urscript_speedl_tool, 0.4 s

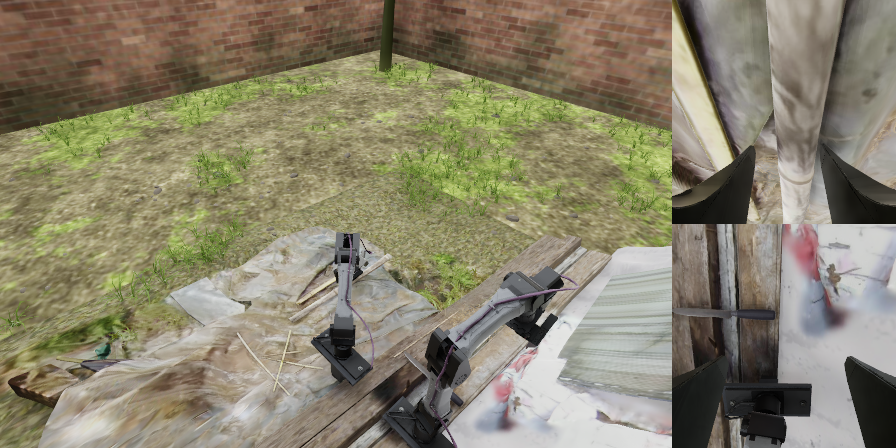R 502 897 638, 34 89 29, 66 0 -75, 87. L 31 1333 1227, 1 100 7, 65 5 -76, 50. Camera 1310, 0 62 78, 100 0 0

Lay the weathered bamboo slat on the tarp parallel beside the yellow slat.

speedl(in_tool([0.000, 0.000, 0.000, 0.00, 0.00, 0.00]), a=5) # right
rq_move(0) # right
speedl(in_tool([0.013, -0.016, -0.102, 0.05, 0.07, -0.03]), a=5) # left
rq_move(102) # left
